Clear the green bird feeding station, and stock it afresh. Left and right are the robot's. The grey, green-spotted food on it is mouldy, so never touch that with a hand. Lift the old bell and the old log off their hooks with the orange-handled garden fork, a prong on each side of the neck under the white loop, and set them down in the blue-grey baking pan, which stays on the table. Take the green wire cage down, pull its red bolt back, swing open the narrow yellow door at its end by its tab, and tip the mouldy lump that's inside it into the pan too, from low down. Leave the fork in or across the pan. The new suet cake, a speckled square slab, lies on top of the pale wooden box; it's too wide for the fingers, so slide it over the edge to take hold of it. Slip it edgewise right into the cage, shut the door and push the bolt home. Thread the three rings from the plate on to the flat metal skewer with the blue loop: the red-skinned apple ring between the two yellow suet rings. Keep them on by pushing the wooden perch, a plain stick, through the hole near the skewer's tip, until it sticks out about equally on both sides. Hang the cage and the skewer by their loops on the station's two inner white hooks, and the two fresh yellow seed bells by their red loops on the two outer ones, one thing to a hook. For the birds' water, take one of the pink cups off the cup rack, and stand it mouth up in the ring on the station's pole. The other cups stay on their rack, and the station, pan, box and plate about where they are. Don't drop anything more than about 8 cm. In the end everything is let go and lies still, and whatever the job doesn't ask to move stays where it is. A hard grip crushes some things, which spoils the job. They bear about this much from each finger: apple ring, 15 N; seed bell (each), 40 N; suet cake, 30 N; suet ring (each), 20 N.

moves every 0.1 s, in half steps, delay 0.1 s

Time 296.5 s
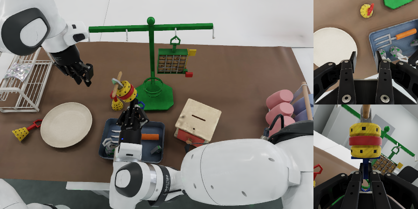C559 R480659351506488599584447488012e564589264 L435650362511599494592488464038e383581254

R502492504498494460490 L414552468506512500500e465512440
R502490504498494466490 L431542469504508500500e472512445
R502490504498492466490 L429544469504508500500
R504490504498492464490 L427546469506510500500
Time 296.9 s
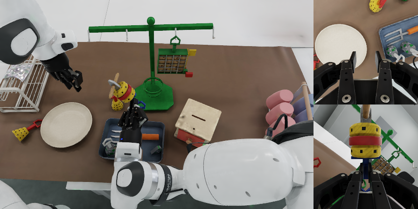C559 R479660351504490599575435490012e565588263 L424656361509599495591489459038e380581250

R504490502498492460490 L419552470506512500500
R506490502500494466490 L435544469506508500500
R504488502500494466490 L432544467506508500500
R504490502500494464490 L430546467506510500500
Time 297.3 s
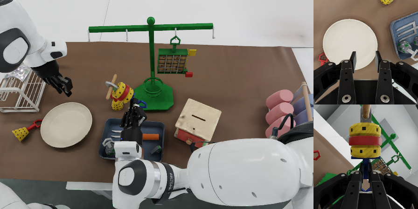C559 R479660351503492600565425492012e567587263 L414662360507600495589491455038e378582247

R504492504498492460490 L420550468506512500500
R504492504498492466490 L437542469506510498500
R506490504498494466490 L437544469506510498500
R506490504500494464490 L435546469506510500500
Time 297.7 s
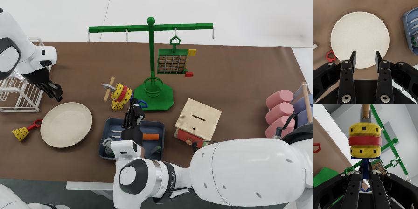C559 R479660351501494600554416495012e568587262 L403668358506600495586493450038e376583245

R506490502498494460490 L424550467506512500500
R506492502499494468490 L441542471506508500500
R506492502498494466490 L441542469506510498500
R508492502498494464490 L439544469506510500500
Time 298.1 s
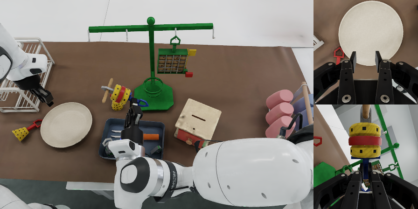C559 R479660351500496600541409497012e569586262 L392674357504600495584494446038e374584243

R508494504498494460490 L429550469506512500500e488514456
R508494504499496468490 L445542470506508498500
R510492504499496468490 L443544471506510498500
R510494502498496464490 L439546473508510500500
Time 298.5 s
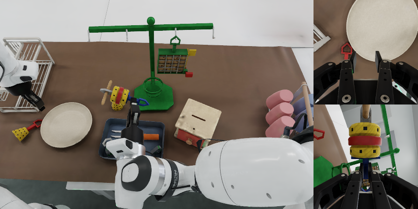C559 R479659351498498600528404499012e570585262 L382680355503600496581495442038e374584242

R510494502496496460490 L431550473508512502500
R512494501497496468490 L449542472506510500500
R512492505496496466490 L449546472506510498500
R512492507496498464490 L447550474506510500500
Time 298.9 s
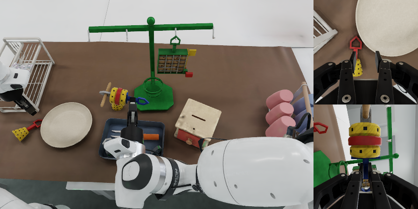C559 R478659352497500600513401500012e571585261 L371686354501600497578498438038e373585240

R512492509496498460490 L439556477506510500500
R511488516496496452490 L443568477504510500500
R507484524496496446490 L449580478504508500500
R505478532495496442490 L469576481502506502500
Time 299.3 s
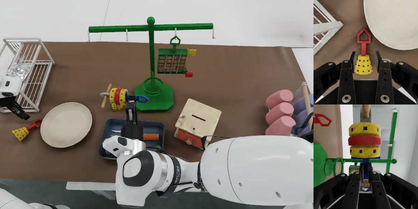C559 R478658353496502600495400502012e573584261 L362692352501600499575499434038e372585240

R502472536497496440490 L487568485
R498470538497494440490 L499546486
R494470540497494440490 L506530490
R494472540497494440490 L506518490
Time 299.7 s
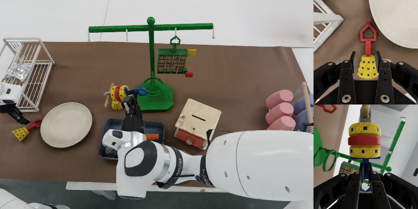C559 R478655357495506600468405504012e575584261 L358700352500600499574500433038e373584244

R492472540497494440490 L506512490
R492474540497492438490 L508510490
R492474540495492438490 L508510490
R494474540495494438490 L508508490
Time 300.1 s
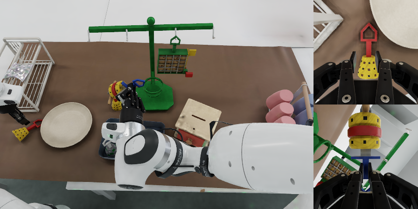C559 R477652363494509599442419504012e576583262 L358701352499600499574500432038e373584245

R494472540495494440490 L506506490
R494474538495496440490 L504502492
R494476538495494440490 L502498494
R494478538495494438490 L502494498
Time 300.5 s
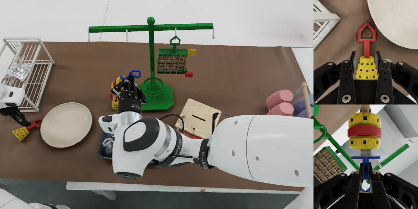C559 R476648368495511599421438503012e577583263 L359703351499600499573500432038e373584244

R492482540495494438490 L504492500
R492482542495496438490 L504494500
R490484542495496438490 L504496498
R488486545495496440490 L502498498
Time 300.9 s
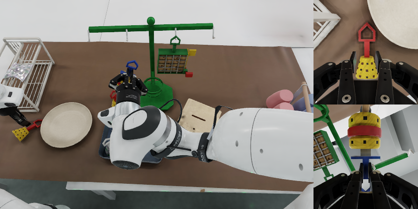C559 R476643373496514599407463501012e577583264 L359702351500600500573500432038e373584243

R484490547493496440490
R484494553494496446490
R485498557494496454490
R486502549497496468490
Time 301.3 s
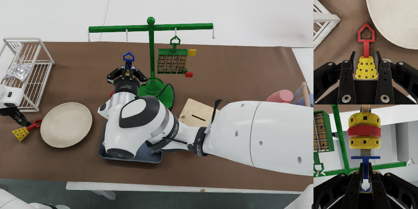C559 R475640378498516599401489500012e576584266 L359702351500600501573500432038e372584243

R490508546497498478490
R490510540497498484490
R490510539497498488490
R490508537497498488490
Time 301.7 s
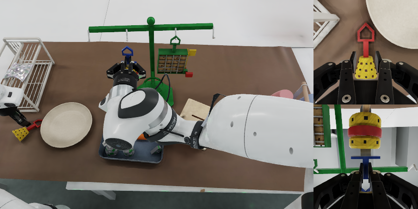C559 R475639383499517599400497500012e574585268 L359702350500600500573500432038e372584243

R491506532498498490490
R491506532498498490490
R491508532498498490490
R491508530500498492490
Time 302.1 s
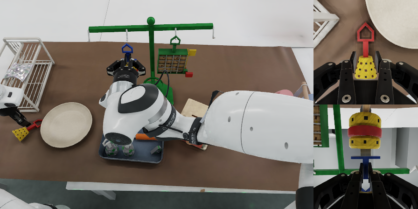C559 R475639386499518598400498500012e573586269 L359702350500600500573500432038e373584243

R491508526500498492490
R491508520500498492490
R491506516500498492490
R493506514500498492490
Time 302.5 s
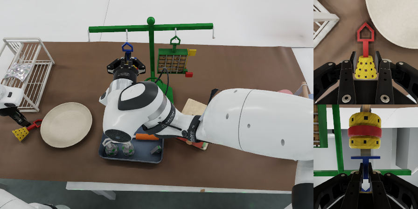C559 R474640387500518598400498500012e573587270 L359702350500600500573500432038e373584243

R493506514500498492490
R493506514500498492490
R493506512500498492490
R494504510500498494490
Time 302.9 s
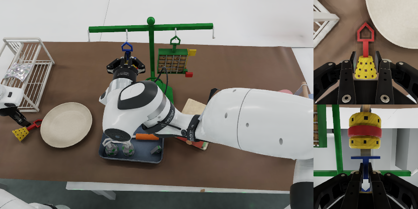C559 R474640388500518598400500500012e572587271 L359702350500600500573500432038e373584243

R496502506
hold
hold
R500496496
